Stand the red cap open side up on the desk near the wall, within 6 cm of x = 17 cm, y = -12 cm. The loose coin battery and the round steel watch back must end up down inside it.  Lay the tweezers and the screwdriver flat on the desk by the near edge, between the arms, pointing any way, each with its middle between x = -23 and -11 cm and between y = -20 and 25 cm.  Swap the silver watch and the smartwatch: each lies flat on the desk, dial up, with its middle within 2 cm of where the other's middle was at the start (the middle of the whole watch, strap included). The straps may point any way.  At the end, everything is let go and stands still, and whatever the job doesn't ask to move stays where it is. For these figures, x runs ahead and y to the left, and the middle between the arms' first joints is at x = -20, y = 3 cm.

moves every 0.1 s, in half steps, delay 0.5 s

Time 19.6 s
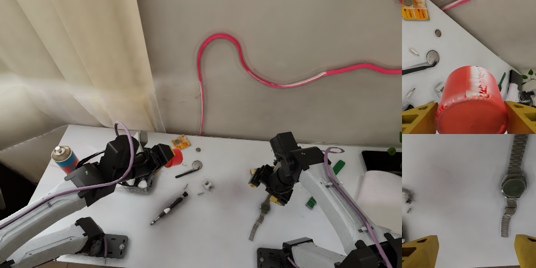C557 R552688321474597502582523447064 L481669340567553552555418514054

R449426510497500541500 L541440491543512469490
R447420512497502543507 L543446489543512469490
R445418512495502545507 L543442485545514467490
R447422514497502543500 L538442484541512467490
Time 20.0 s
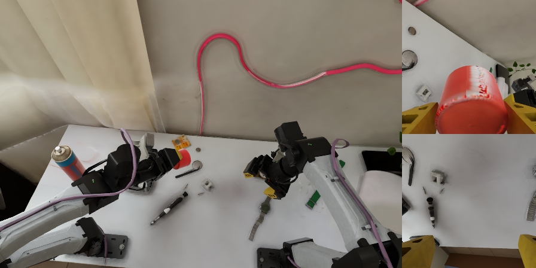C557 R545678323457590502576537446071 L487668338575540553547412500054

R445416516497502545507 L538438482542514465490
R443414516497500545507 L538432480544514463490
R446416518499500542500 L536434478542514465490
R450422518500500540506 L531436474542514465490
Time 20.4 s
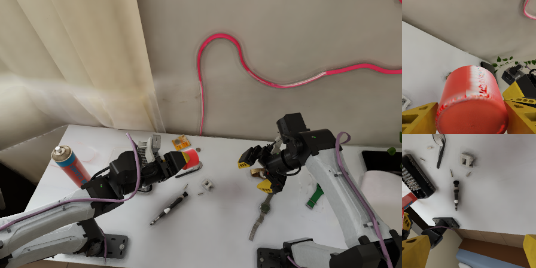C557 R538668326442581501568549445080 L494665336582525552538409485054

R455430513502500536506 L527432473540514465490
R459436513504498532500 L523436471539514467490
R463442512503498528500 L517438470535514470490
R471450511505498524500 L509444471529512475490
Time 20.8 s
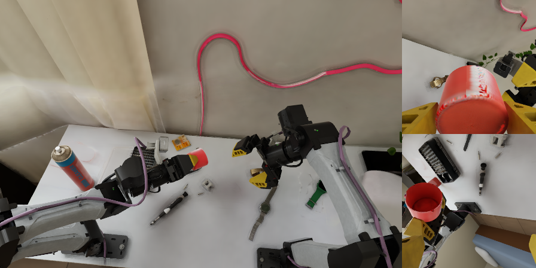C557 R531659328428569501556559442088 L500663335586511549528409471054

R479462508506496517500 L507448471528512477490
R485470506506496513500 L509454469526512479490
R486474504507496509500 L511460471524512479490
R488476503507496509500 L511460471524512479490
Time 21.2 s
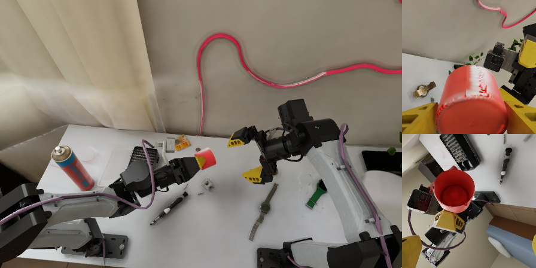C557 R526651330419559502546565440093 L506661334589497545518411458054

R488476503507496507500 L511456471524512479490
R492480503507496507500 L509452471524510479490
R494486503504498504500 L503452473522508479490
R498496500 L499452476518506482490
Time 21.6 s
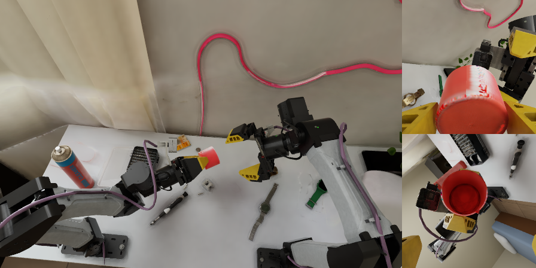C557 R525649331416555502542567439093 L508658333590488541511414451054

L498454480516506484490
L498456480515506486490
L498460480513506487490
L496462482513504487490
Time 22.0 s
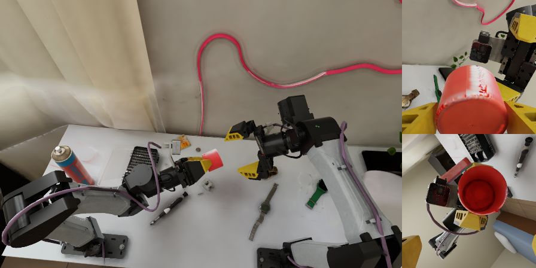C557 R524646331415552502541570441093 L511658332591483537507416446054

L496466484511504489490
L497474488507502491490
L497484494504502496490
L498490496
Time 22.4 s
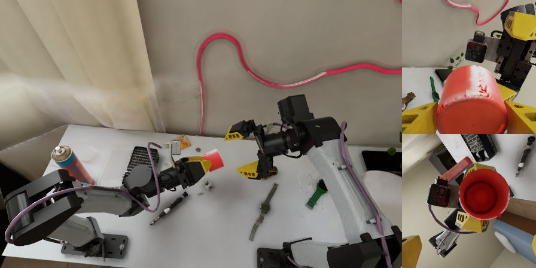C557 R523646331414552502541570442093 L511657331591481536504417444054

L498494498
L498496500
hold
hold
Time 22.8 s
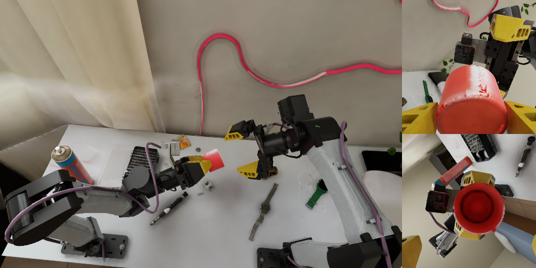C557 R523646331414552502541570442093 L511654329591475533500419441054

R482512500500500500494
R468522500500500500494
R470524499
R476524503502504498495
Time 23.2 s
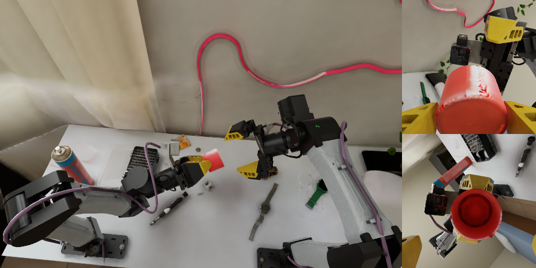C557 R523646331414552502541570442093 L511652329591474533499420440054

R481518508504506498495
R481518506506506497500
R487514506504506498500
R491512505504506498500
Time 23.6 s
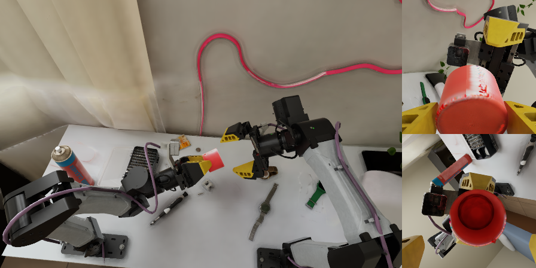C557 R520648331414551500542570442088 L511652329591474533498420440054

R491510505504506500500
R490512503504506498500
R490514503504504498500
R491512505506504497500
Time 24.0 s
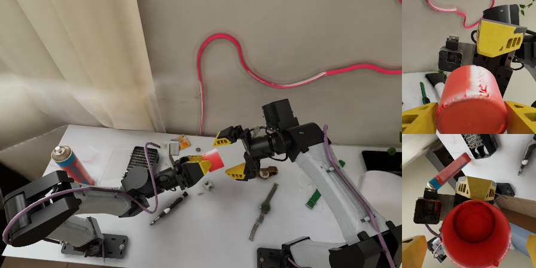C557 R515651331414551499542569441084 L511652329591474533499420440054

R494510505506504497500
R498510504504506498500
R502508504504506498500
R504508504504504498500
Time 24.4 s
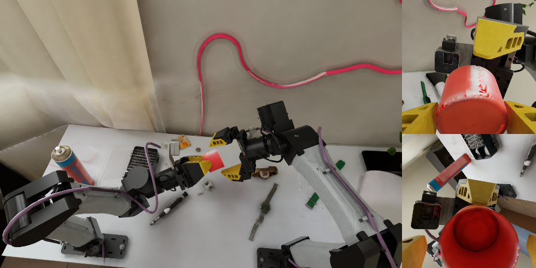C557 R513652331414551499541569441084 L511652329591474533499420440054

R506506501
R506504499
R506504499
R504502500502502498460
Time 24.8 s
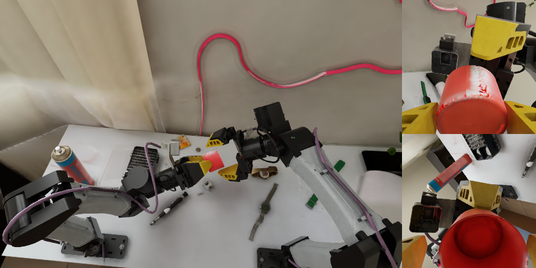C557 R511653331414551500541570442084 L511653329591474533499420440054

R502500502502502500460
R500502502500502500460
R500502502500500500460
R500502502500500500460
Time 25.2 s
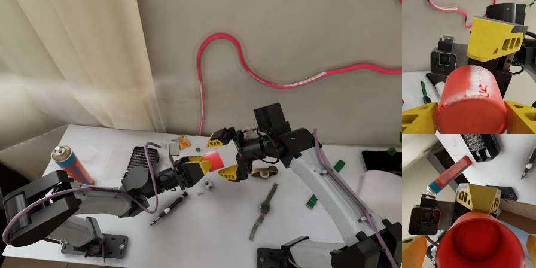C557 R511653331414551501541570442084 L511653329591474533499420440054

R500500502500500500460
hold
hold
hold
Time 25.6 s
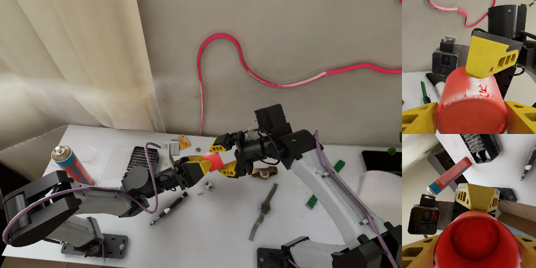C557 R512653331414551502541570442055 L511652329591474533499420440054

hold
L500498500500500500529
L500498500500500500529
L500500500500498500526
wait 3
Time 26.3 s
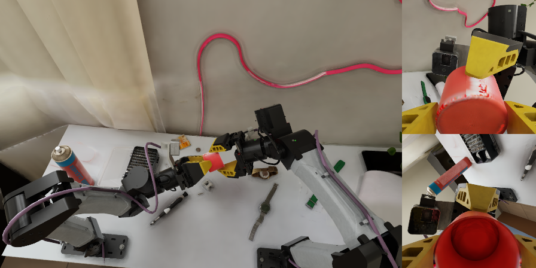C557 R512653331414551502541570442055 L511652329591474533499420440055

hold
hold
hold
R521500512502500496490 L475510497
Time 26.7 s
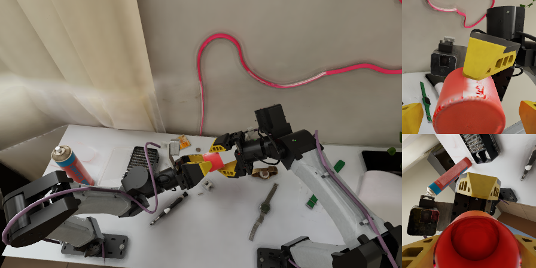C557 R512653331414551502541570442055 L511652329591474533499420440082

R547498521501500494490 L452516489
R558514532506500479490 L435532481499500510500
R558530530511498469490 L429542480500502518500
R545550521513494458490 L450550484500506532495
R538564520515492450490 L470564485499510548495
R537568526516494446490 L487582487497512561493
R540568532518496446490 L491598489493512567500
R540568534520498445490 L493600491492512569494
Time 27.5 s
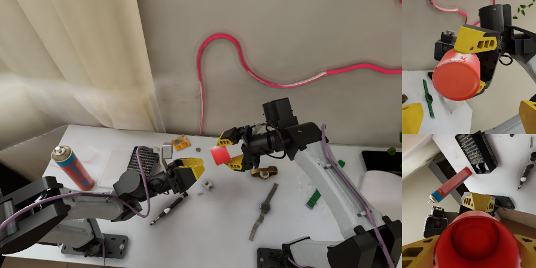C557 R518654337417556506543570443055 L504653327591475534500420440082

R540566536520498443490 L491596489492512569500
R541566540522498443490 L485592488494512569495
R539566544522498443490 L481590488493512567500
R541564546524500445490 L478588486495512567494
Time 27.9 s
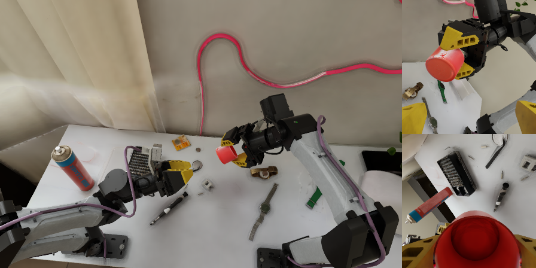C557 R523663342431572509559563449055 L497656325594489532511422439075

R543566545524500445490 L476586485495514565500
R545570545522500443490 L474582485495514565494
R545572545522502443490 L472582485495512565500
R546572547522502443490 L470580487497510565495
